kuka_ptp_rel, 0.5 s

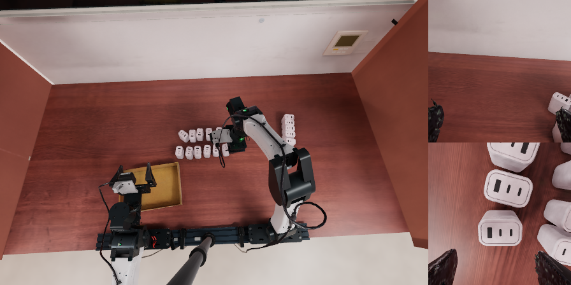R joints 18 113 85 -60 -13 -80, 349 -99 89, -4 23 -97, 99 15 -1, 64. L joints -2 0 1 -7 -5 -2, 243 253 187, 99 5 -10, 5 -100 2, 93. Camera 49 -18 915, 36 -2 -93, -5 -100 0

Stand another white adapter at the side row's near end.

R: PTP_REL {A1 -0.21, A2 0.10, A3 -0.44, A4 0.52, A5 -0.30, A6 -0.04}
R: GRIP(64.5)
